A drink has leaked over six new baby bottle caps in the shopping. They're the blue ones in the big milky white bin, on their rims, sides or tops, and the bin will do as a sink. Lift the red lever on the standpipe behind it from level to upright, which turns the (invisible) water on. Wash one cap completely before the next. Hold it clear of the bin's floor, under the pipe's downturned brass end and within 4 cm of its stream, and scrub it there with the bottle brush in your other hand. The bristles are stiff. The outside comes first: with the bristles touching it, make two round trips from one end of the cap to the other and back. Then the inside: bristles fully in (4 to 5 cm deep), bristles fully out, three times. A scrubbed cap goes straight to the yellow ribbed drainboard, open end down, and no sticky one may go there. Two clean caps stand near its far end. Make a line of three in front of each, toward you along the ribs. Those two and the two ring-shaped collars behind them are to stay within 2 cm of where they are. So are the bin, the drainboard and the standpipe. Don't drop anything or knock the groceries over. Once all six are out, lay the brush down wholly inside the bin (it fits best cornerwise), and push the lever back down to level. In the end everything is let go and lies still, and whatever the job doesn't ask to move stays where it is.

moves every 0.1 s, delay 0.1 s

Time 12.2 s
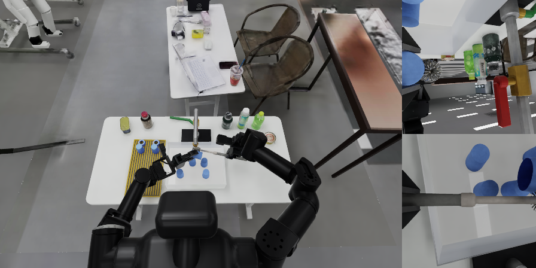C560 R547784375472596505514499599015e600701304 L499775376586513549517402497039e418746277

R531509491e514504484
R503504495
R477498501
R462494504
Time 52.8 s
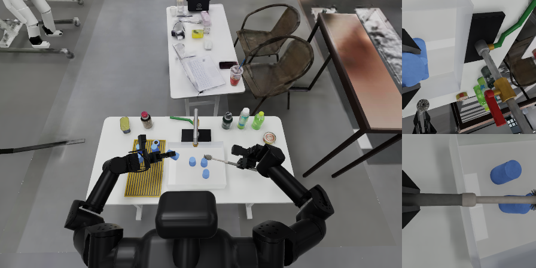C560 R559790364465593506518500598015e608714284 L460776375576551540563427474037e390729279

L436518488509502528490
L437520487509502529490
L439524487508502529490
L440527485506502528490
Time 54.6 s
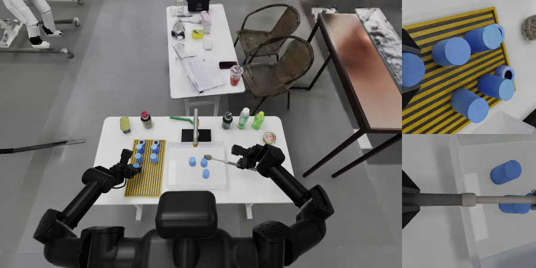C560 R559790364465593506518500598015e608714284 L414802367525582551592496461041e376719267

L500492499500500500517
L500484499500500500505
L500470501503501500500
L502459503505502500500
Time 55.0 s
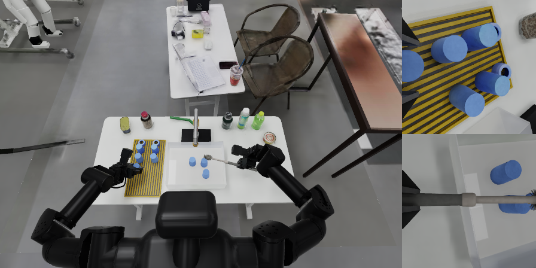C560 R559790364465593506518500598015e608714284 L415796366527581552592495460058e375718266

L518462505508503501500
L534468506510504501500
L553481502508505499505
L562489501506504499505
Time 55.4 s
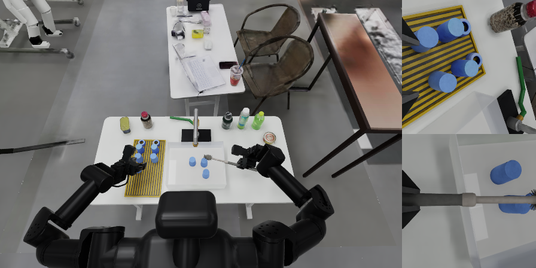C560 R559790364465593506518500598015e608714284 L427783368528575560590501456059e375717266

L568496499504503499500
L568497500504502499500
L569502500503501498500
L568505500
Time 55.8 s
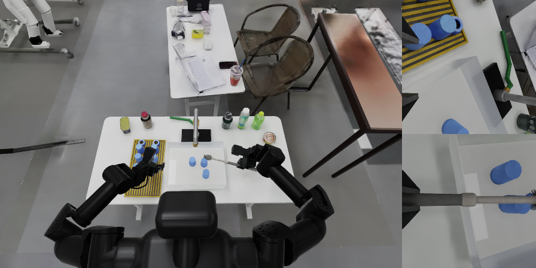C560 R559790364465593506518500598015e608714284 L453784368530572563589503454062e387729271

L567510500500498498500
L566513501500497498500e553532510
L560514499500497497500
L554514499499496497500
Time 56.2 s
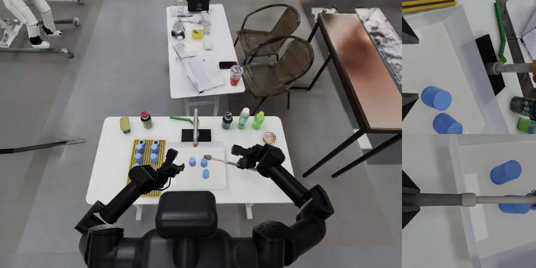C560 R559790364465593506518500598015e608714284 L479789369529571565591502458062e404740275

L537512499499497498500
L527506499
L510502502
L504500501
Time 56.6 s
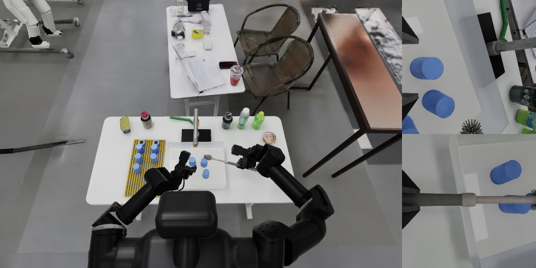C560 R559790364465593506518500598015e608714284 L490793368528571564592499460062e414745277

L499499502
L499499502
L499499502
L499499502
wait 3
L502509509500499500500
L505518517
L509522519500499500500
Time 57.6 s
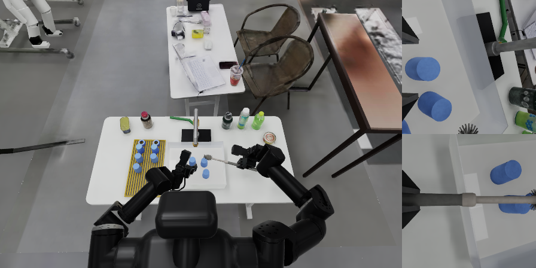C560 R559790364465593506518500598015e608714284 L490797372527571565592500461062e417745279

L510522520
L509517515
L507511510
L504505506500501500486
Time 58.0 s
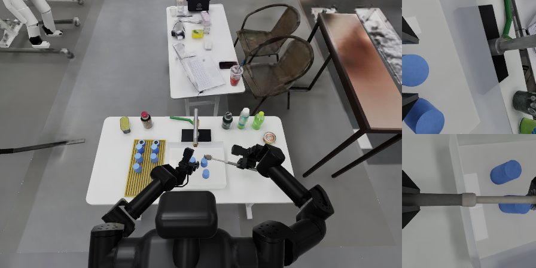C560 R559790364465593506518500598015e608714284 L493804379526571566593500462062e422744283

L503502502500501500486e498496506
L501500501500500500465e496497505
L498500501501500500471
L499500500500500500482
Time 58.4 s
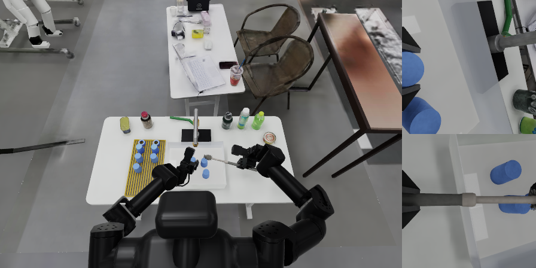C560 R559790364465593506518500598015e608714284 L494804379527570566592500462040e422743285

L499501499500500500483
L500501499500500500483
hold
L498496494
L496490490499500498490
L494482487496498490490
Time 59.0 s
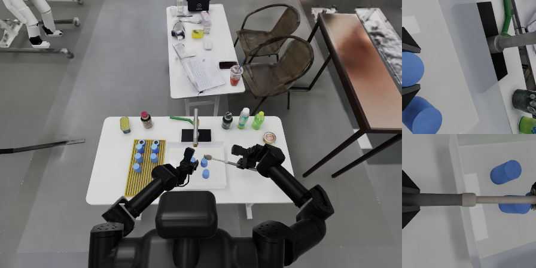C560 R559790364465593506518500598015e608714284 L494802377528570565592499461040e420744283

L492478485494497483490
L493480489492496477490
L494483494490495472490
L495485499489495471490
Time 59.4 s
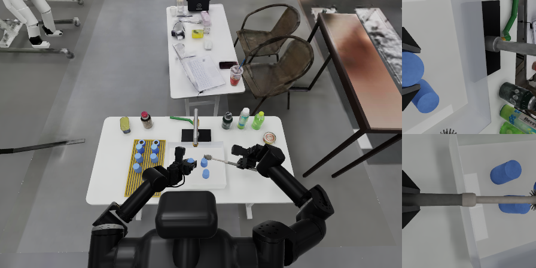C560 R559790364465593506518500598015e608714284 L494793372549564559587463468040e414745277

L496487501489495471490
L498483502489497471490
L499479502490498471490
L503475507491497470490
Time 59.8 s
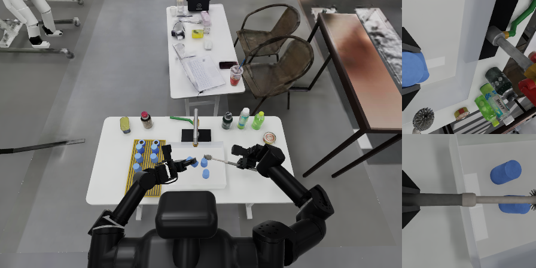C560 R559790364465593506518500598015e608714285 L494784372573545552562424479040e413745273

L507475509491495470490
R500496518500499500490 L509482510492493473490
R501491535500498499490 L510489509492493475490
R495489537501497497490 L508495506493495482490
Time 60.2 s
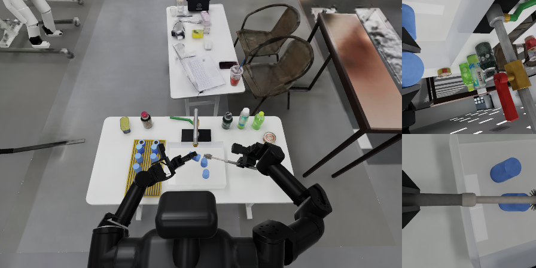C560 R560789370465594505516501599015e605714288 L498775376582518554527404492040e417747272

R488491529500496496490 L504497505495496489490
R490495515500497498490 L501497503498497494490e498499501
R497497506 Le495498501
R502500501 L500502499
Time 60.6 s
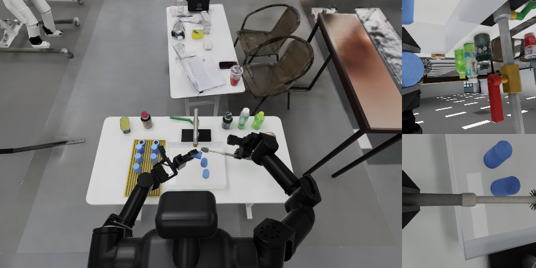C560 R556786377468595504513500599015e599714296 L499775376581512557517401498040e420748272

L500499502
L500499502
hold
hold
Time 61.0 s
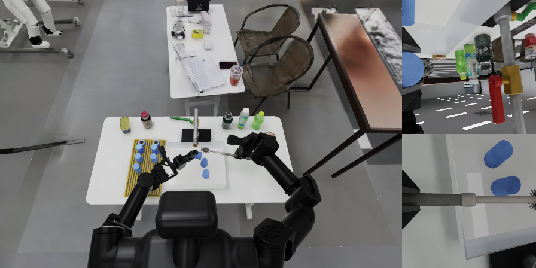C560 R556786377468595504513500599015e600714295 L499775377581512557517401497040e419748272

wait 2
R497500495500501501490
R493499491500502501490
R492500489
R494500490
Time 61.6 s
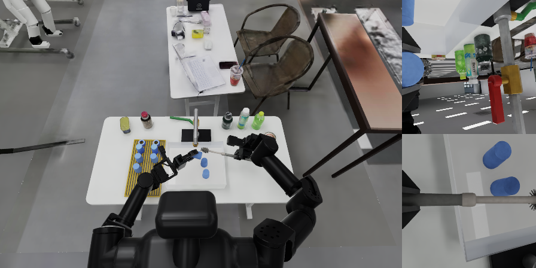C560 R555786374468595505514500599015e600715295 L499775377581512557517401497040e419748272

R485498496
R473495501
R464493504
R464492505
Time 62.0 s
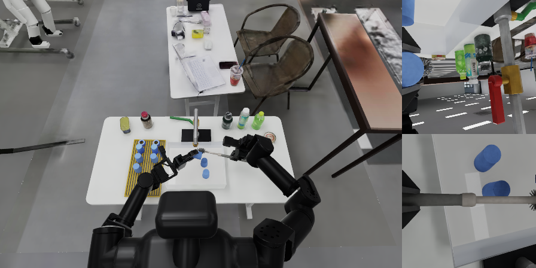C560 R547785374468595505516500599015e598716296 L499775377581512557517401497040e419748272

R465493504
R466493504
R493498499
R519503494
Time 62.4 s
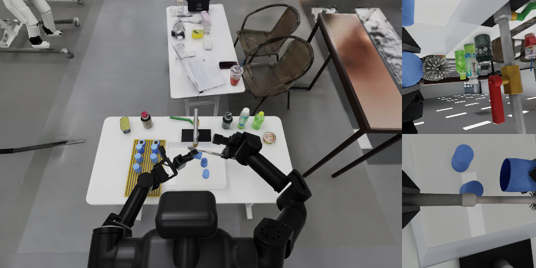C560 R537783376468595506514499599015e594716299 L499775377581512557517401497040e419748272

R533507491
R531507491
R529507492
R529508492
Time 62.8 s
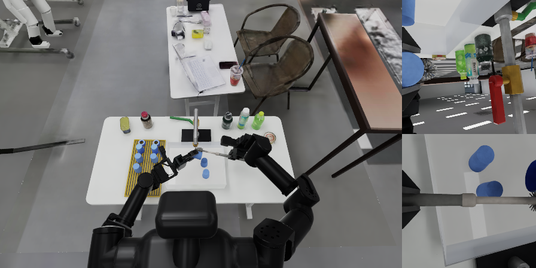C560 R551785374468595506514499599015e599715295 L499775377582512557517401497040e419748272

R503503497
R478498501
R463493504
R463492504e481509511
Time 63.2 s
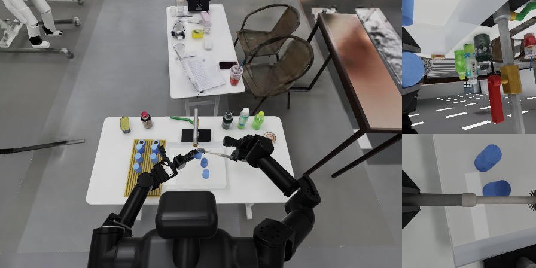C560 R547785374468595505516500599015e598716296 L499775377581512557517401497040e419748272

R464493504e481509511
R464494503
R492498499
R517503494
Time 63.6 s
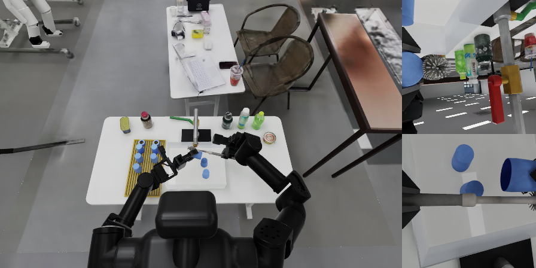C560 R537783376468595506515499599015e594718298 L499775377581512557517401497040e419748272

R532507491
R532508491
R532508491
R533508491
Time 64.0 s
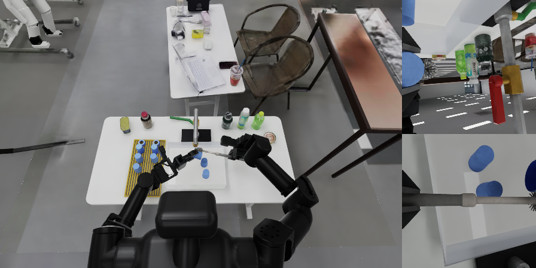C560 R551785374468594506514499599015e599716294 L499775377582512557517401497040e419748272

R529508488499501500490
R524508485499502500490
R510505477499502501490
R502502472499503501490
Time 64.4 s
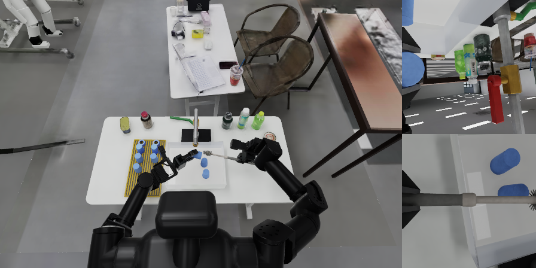C560 R561787369468595506517499599015e605715288 L499775377581512557517401497040e419748272

R496501477
R495501486499501500490
R496499494
R498499498
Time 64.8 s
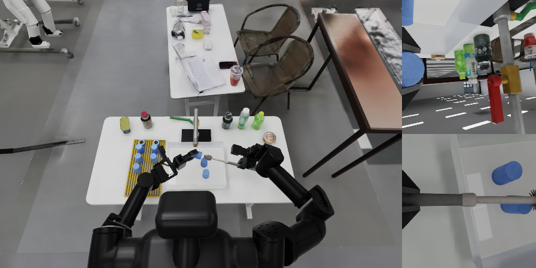C560 R560788362468595506519500598015e608714284 L499775377581512557517401497040e419748272

hold
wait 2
R489498500500501501490
R479497501501501502490
R466494504
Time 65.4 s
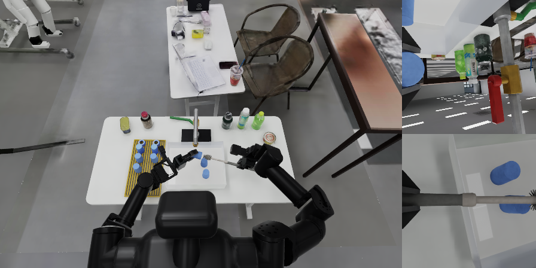C560 R556787363467594507520500598015e606715285 L499775377581512557517401497040e419748272

R462493507
R467493507
R477495505
R499499500
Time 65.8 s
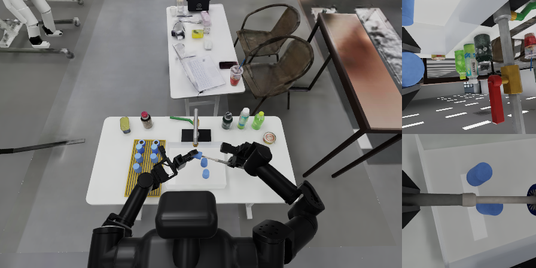C560 R545785365467594507521500598015e603718288 L499775377581512557517401497040e419748272

R514502496
R530506492
R537508491
R532507493
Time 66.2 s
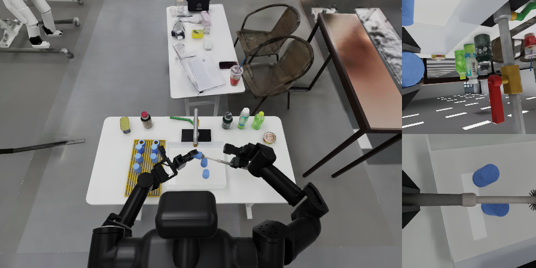C560 R554786363466594507519499598015e605716285 L499775377581512557517401497040e419748272

R522505495
R500501499
R486498504
R468494507
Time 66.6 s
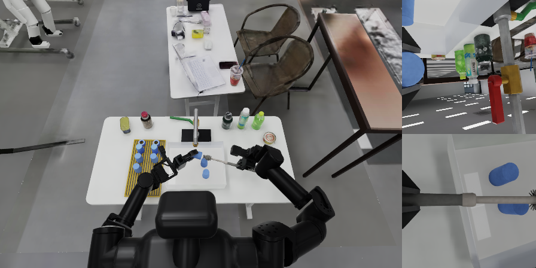C560 R556787362467594507521500598015e607716284 L499775377581512557517401497040e419748272

R460492509
R467493507
R477494505
R499499500
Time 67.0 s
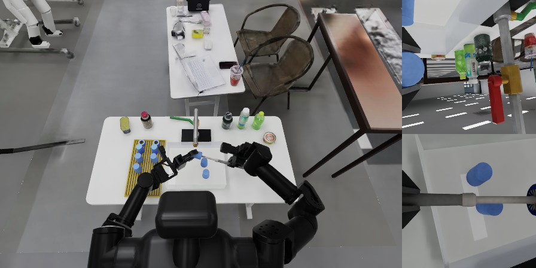C560 R545785365467594507521500598015e603718288 L499775377581512557517401497040e419748272

R514502496
R531506492
R537508491
R532507493e511498484
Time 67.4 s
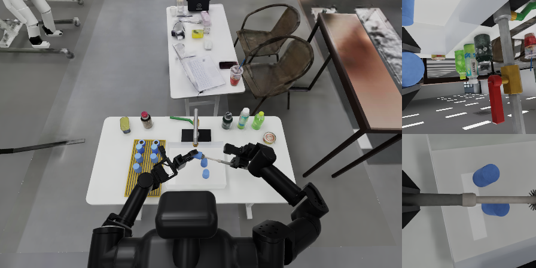C560 R554786363466594507519499598015e605717285 L499775377581512557517401497040e419748272

R522505495e506500489
R500502499
R485498503
R468494507
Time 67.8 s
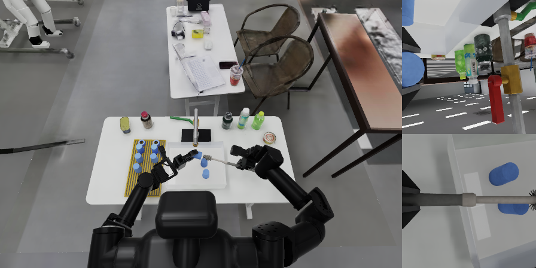C560 R556787362467594507521500598015e606717284 L499775377581512557517401497040e419748272

R461492509
R467493507
R477494505
R499499500
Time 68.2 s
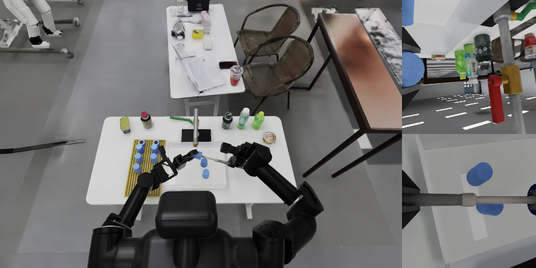C560 R545785365467594507521500598015e602719287 L499775377581512557517401497040e419748272

R514502496
R530506492
R537508491
R532507493
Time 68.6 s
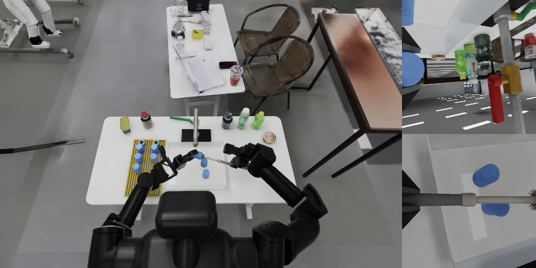C560 R554786363466594507519499598015e605717285 L499775377581512557517401497040e419748272

R522505495
R509502497
R504502498
hold
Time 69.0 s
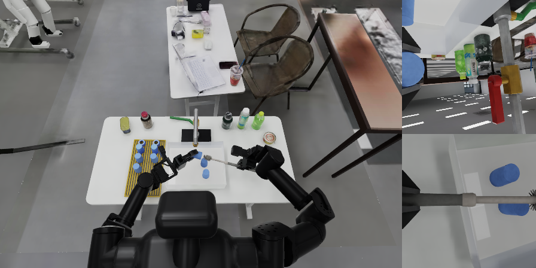C560 R559788361467594507520500598015e608716282 L499775377581512557517401497040e418747272

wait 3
L484499500501498506490
L469498501501496511490
L454499499502493519490
L450501495502491525490
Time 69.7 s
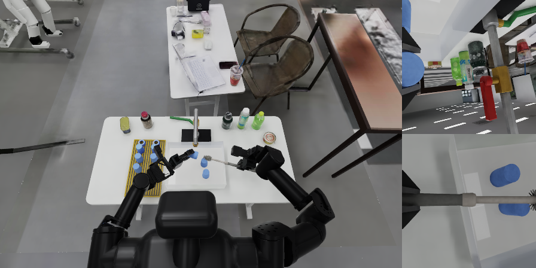C560 R559788361467594507520500598015e608716282 L488774377575525561534406497040e413746268

L447500492503492527490
L446501490503493528490
L442503490503495529490
L441506488502496529490
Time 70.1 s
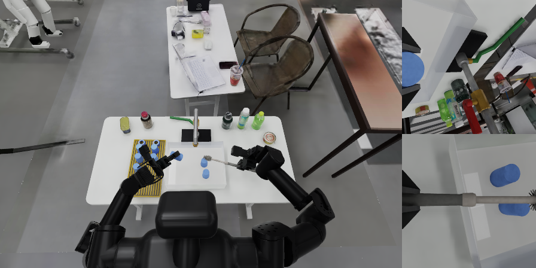C560 R559788361467594507520500598015e608716282 L466775374552550569569428500040e401743260

L445513489501496529490
L453518489500497529490
L462525491499496529490
L468530492500495529490
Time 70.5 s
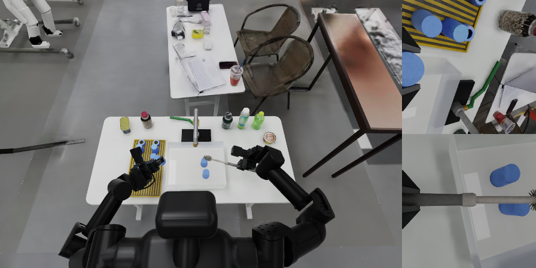C560 R559788361467594507520500598015e608716282 L444782370520566572594465506040e393738257

L478535493499496525490
L482539495499496521490
L491533497499497513490
L498527497499499506490
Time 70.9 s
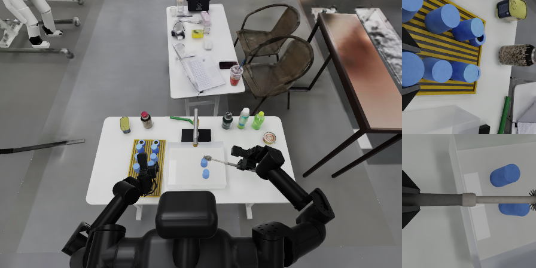C560 R559788361467594507520500598015e608716281 L436797368495570572599496512040e395739258

L499517500
L501512500
L501505501
hold
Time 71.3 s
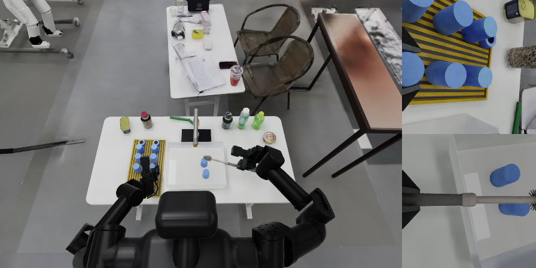C560 R559788361467594507520500598015e608716281 L435802368493569572599498512040e397741258

hold
hold
R505500511500498499490 L500500500500500500519
R509501521499496499490 L500499499500500500519
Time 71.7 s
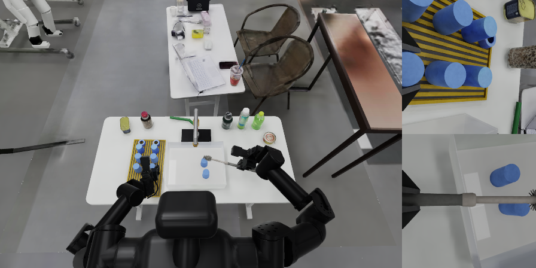C560 R560788362467594506518500598015e607716283 L435802368493569572599498512042e397741258

R513500529500497499490 L500492499500500501515
R514500532500497499490 L500485498500500501505
R511499525 L502470496500503502500
R507498518501499500490 L504459493499507504500
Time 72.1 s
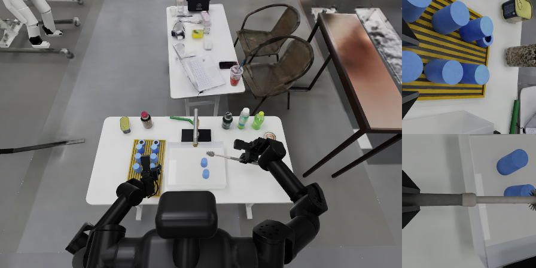C560 R564788373467594504514500599015e603716289 L437796366493570571599499510058e395739259

R503499508 L518459492499513505500
R502501503 L531464493500517506500
R500501501 L548479493499518505500
L559491494499518503500
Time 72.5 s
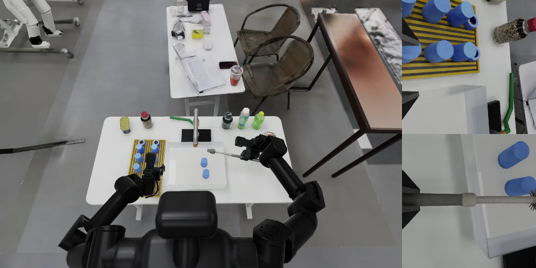C560 R565788375467594505513500599015e602715292 L449785362503573569599507488058e393737264

L566499495498517500500
L565503496497516500500
L564506496496516500500
L565507496495516500500
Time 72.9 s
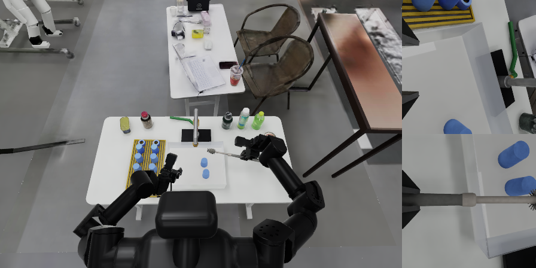C560 R565788375467594505513500599015e602715292 L476787359519576562593506464058e403740275

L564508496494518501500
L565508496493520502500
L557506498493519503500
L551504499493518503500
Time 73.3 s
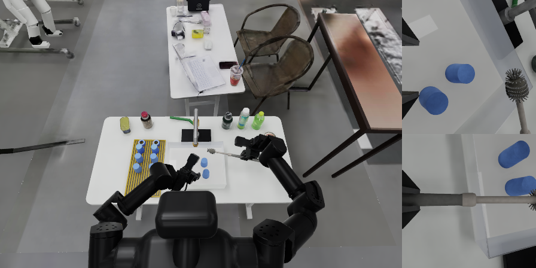C560 R565788375467594505513500599015e602715292 L501792356532583545579502439058e417740288

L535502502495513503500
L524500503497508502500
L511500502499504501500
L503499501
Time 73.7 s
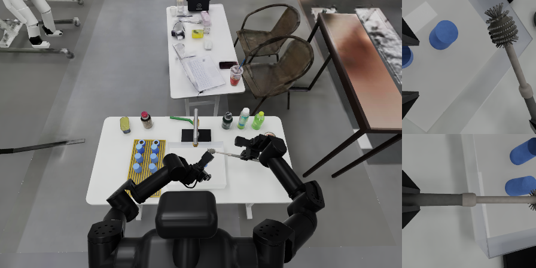C560 R565788375467594505513500599015e602715292 L512793356536587535570500429058e426736298

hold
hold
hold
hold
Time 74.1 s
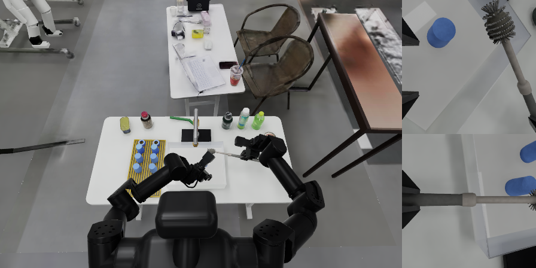C560 R565788375467594505513500599015e602715292 L513793356536587535570500428058e427736298

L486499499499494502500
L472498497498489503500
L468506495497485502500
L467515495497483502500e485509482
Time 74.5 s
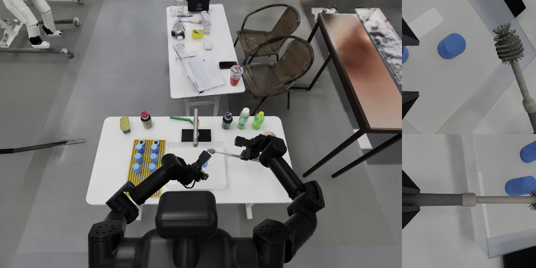C560 R565788375467594505513500599015e602715292 L503793356527588539579502439058e425738295

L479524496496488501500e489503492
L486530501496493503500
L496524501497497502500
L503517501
